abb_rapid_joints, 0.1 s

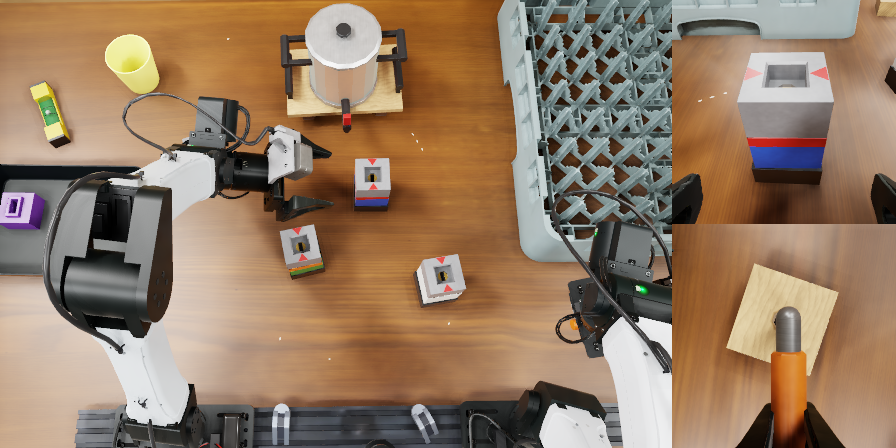R joints -16 59 32 -54 21 65, 143 -352 80, 4 -38 -92, -99 -12 1, 15. L joints -6 118 64 -13 67 67, 366 45 82, 3 -94 -35, -100 -3 -2, 81. Camera 33 24 898, 30 0 -95, -1 -100 -1
T_ROB_R: MoveAbsJ [-16.0,58.5,32.3,-54.5,21.2,64.9], vmax, fine, tool0;
T_ROB_R: g_MoveTo 14.9;
T_ROB_L: MoveAbsJ [-5.8,118.1,63.6,-12.8,66.8,67.0], vmax, fine, tool0;
T_ROB_L: g_MoveTo 81.1;

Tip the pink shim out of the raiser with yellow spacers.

T_ROB_R: MoveAbsJ [-16.2,56.5,31.5,-53.9,22.0,60.8], vmax, fine, tool0;
T_ROB_R: g_MoveTo 0.0;
T_ROB_L: g_MoveTo 82.2;
